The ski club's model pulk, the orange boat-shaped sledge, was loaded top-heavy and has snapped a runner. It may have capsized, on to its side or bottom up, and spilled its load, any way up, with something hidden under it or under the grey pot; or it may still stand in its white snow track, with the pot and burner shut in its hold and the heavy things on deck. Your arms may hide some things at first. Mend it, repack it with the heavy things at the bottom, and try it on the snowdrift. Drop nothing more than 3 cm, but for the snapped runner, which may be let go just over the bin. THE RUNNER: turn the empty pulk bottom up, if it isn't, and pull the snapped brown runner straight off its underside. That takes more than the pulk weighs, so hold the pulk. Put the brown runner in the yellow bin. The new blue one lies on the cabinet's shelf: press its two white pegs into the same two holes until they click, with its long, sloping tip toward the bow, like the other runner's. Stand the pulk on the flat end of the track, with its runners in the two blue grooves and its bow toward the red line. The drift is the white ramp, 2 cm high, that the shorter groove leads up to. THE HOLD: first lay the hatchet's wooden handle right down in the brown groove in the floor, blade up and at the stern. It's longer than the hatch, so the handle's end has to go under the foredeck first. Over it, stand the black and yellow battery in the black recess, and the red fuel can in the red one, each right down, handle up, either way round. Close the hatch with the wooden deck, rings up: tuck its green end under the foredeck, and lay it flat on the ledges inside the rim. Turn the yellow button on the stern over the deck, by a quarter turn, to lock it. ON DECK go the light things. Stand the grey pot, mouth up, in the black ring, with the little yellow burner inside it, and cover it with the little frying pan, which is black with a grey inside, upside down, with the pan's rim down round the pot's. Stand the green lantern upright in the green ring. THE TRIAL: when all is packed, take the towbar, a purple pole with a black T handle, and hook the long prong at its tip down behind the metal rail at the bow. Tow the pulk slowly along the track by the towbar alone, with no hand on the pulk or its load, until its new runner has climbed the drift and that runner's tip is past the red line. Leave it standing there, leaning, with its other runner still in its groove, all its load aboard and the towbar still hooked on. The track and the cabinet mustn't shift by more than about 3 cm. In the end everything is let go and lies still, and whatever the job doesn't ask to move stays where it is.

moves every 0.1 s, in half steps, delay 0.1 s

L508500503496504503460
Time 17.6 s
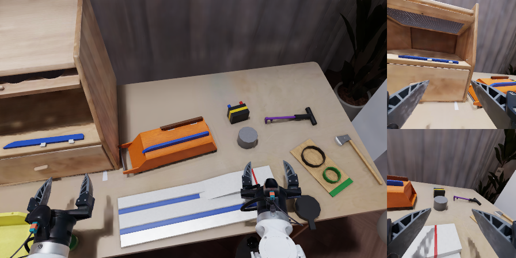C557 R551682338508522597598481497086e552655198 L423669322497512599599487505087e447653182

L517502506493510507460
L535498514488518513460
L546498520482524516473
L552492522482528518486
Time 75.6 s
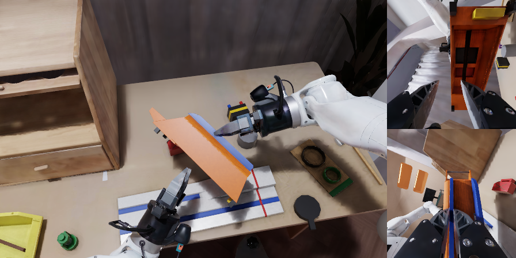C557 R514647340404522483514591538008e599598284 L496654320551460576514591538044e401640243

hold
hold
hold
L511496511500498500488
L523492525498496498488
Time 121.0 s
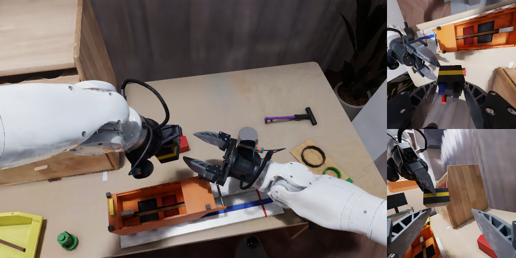C557 R498660339407491536533528590085e605622267 L483649333530589533406534495047e427539263

R504526519485522474500e516486484 L486530468505496513490
R502526518485524474500e512490487 L484532466505494513490
R502526518485524474500 L482534464504494515490
R500526516485522474500 L480534463504494515490
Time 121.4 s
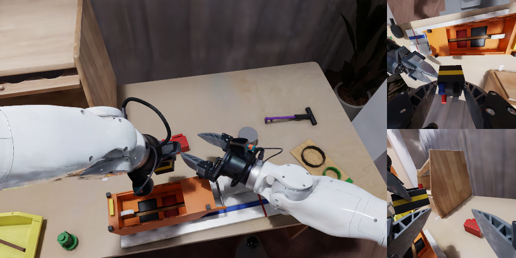C557 R499668344418517554557529577085e607620266 L479656326519590539403524491047e431538263

R502524518487522474500 L481536461504494517490
R500524518487522474500 L479538459504492517490
R496524518485522474500 L481538457504492515490e518510518
R494524517485522474500 L481540457502494514490e517514522
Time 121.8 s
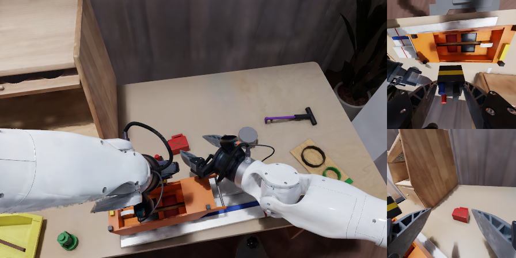C557 R500674348432537564573524564085e605620268 L475662320508590544402515486047e435538265

R494522519487522474500 L485538458502496514490
R494520519487522476500 L484536462502494514490
R494520519487520476500 L486534464503494512490
R494518519489518478500 L488528468503496510490
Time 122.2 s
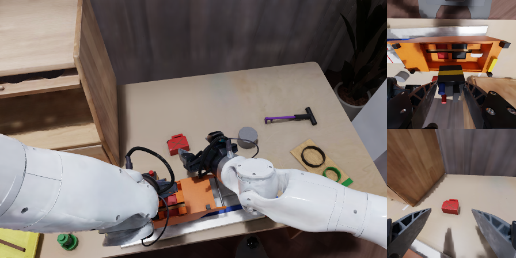C557 R500680352453556568587514548085e599624274 L472668314497588547402507482047e440540269

R494510515492514487500e465524520 L491522475501498508490
R494510513493512489500e468522516 L494516483
R499516510494512487500 L495510487500498504490
R497512508493508489500 L495508489
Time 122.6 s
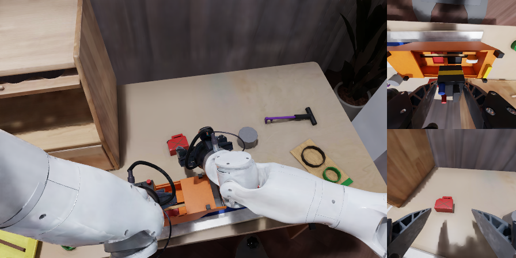C557 R500684355467564569592507538085e592628279 L470671311493588548402503480047e443542271

R497508510493508489500 L497508490
R499506510497508494500 L497508492500500504490
R495504507497506496500 L495510491
R503508508495508491500 L495512487500498504490
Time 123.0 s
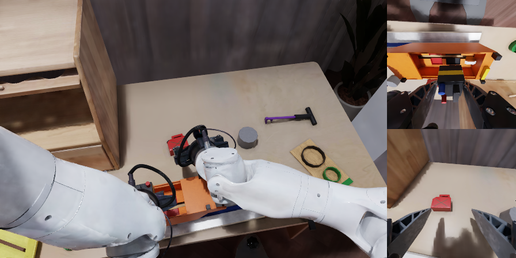C557 R500686356475569568595502532085e587630282 L470672310492587548402502480047e444543272

R499504510497506494500 L495510487
R497500506 L497508490
L498504496
L498504496
